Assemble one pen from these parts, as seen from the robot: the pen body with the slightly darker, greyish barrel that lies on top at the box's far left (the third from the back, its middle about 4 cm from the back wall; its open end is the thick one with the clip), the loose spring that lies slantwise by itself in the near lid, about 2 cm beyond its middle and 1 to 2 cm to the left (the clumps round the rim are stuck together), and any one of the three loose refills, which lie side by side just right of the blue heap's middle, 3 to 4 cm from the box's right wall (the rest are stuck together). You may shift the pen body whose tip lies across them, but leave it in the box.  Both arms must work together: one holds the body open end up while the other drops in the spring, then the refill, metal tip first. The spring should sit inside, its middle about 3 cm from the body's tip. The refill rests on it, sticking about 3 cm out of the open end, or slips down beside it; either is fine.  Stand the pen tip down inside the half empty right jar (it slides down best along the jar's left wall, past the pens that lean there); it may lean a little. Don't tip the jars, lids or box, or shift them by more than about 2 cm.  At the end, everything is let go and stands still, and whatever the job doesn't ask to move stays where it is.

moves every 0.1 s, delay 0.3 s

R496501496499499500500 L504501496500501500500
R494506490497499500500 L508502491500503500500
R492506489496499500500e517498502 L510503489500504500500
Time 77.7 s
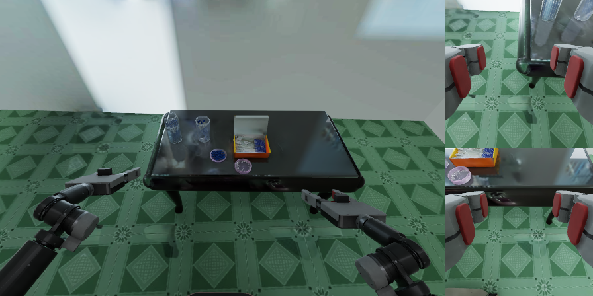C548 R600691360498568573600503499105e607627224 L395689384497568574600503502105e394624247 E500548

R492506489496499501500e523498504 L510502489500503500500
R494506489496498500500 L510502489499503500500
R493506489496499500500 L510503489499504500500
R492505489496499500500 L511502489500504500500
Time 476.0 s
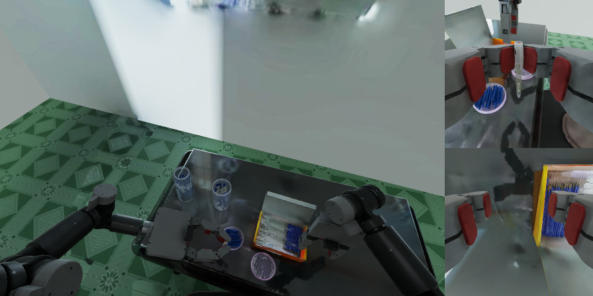C548 R593719315500600501406500533096e597621254 L507690310593537495494501400013e408612271 E500548

R500504500 Le504506491
R500503500 Le504506491
R501503500 Le503506491
R500503500 Le503506491
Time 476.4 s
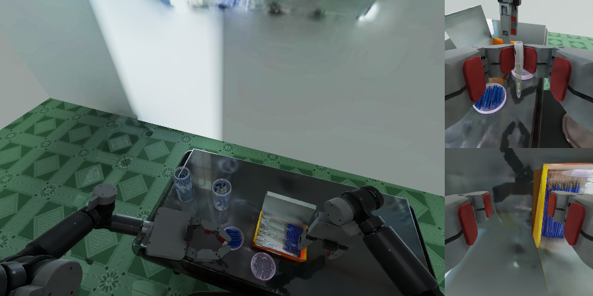C548 R593720315500600501406500533097e597621254 L507690310593537495494500400013e408612271 E500548

Le505506491
R500501500 Le505506491
R500502500 Le505506491
R500503500 Le505506491
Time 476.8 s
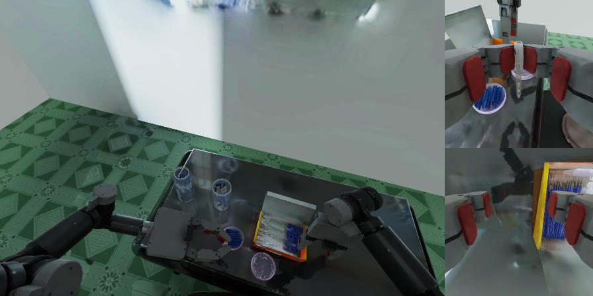C548 R593721315500600501406500533095e597621254 L508690309593537495494501400013e408612271 E500548

R501503500 Le505506491
R501502500 Le505506491
R500502500 Le505506491
R500503500 Le505506491
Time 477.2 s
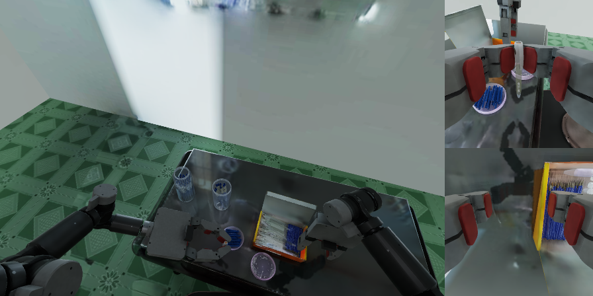C548 R593722315500600501406500533097e597621254 L508690309593537495494501400013e408612271 E500548

R500502500 Le505506491
Le505506491
Le504506491
Le504506491
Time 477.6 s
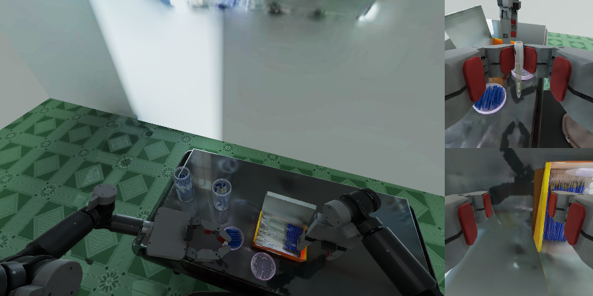C548 R593723315500600501406500533095e598621254 L508690310593537495494501400013e408612271 E500548

Le503506491
Le503506491
Le504506491
Le505506491
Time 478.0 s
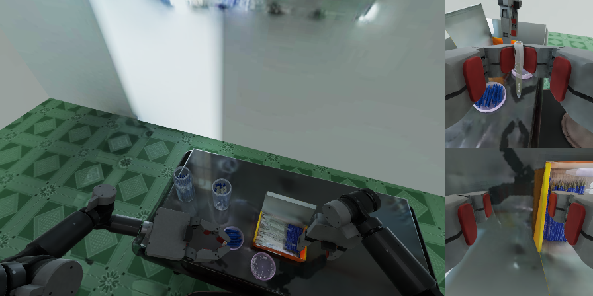C548 R593723315500600501406500533096e598621254 L507690309593537495494500400013e408612270 E500548

Le505506491
Le505506491
Le505506491
Le505506491
